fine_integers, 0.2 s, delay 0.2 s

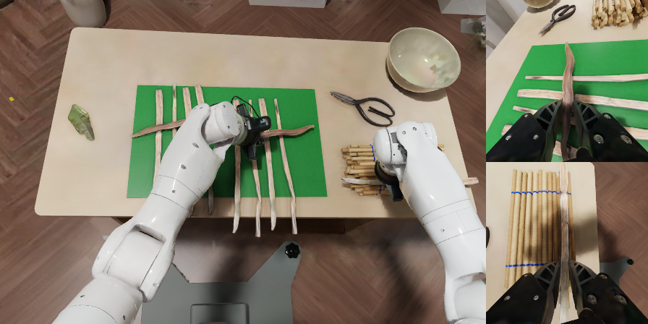R 440 -430 56, 2 -32 -95, -100 -6 0, 14. L 563 -95 36, 31 -52 -79, -94 -25 -21, 15. Camera 150 11 890, 36 -7 -93, 3 -100 8
43964,-42963,5614,21103,-19803,3534,1395,56301,-9545,3596,21538,-17701,8911,1538

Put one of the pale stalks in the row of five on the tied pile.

43875,-43098,5440,21031,-19832,3577,0,56291,-9551,3599,21542,-17712,8908,0
